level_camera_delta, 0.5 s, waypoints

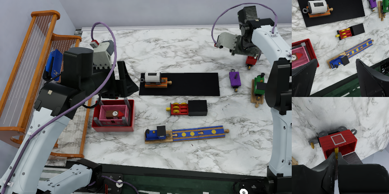R 350 797 642, 14 92 37, 27 -40 88, 6. L -133 605 391, 52 61 61, 86 -40 -33, 70. Camera 865, -10 86 50, 99 12 0

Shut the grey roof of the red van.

R497489495499500500515 L500500500500500500501
